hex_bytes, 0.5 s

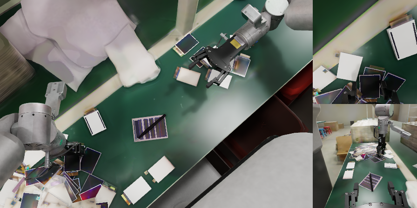R 118 707 319, -76 9 -65, -65 0 76, 60. L -237 814 128, -1 100 -4, 100 2 9, 51. Camera 844, 0 95 32, 100 0 0

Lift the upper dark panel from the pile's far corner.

8008008008008008002398077FF8727F27EB8094A0
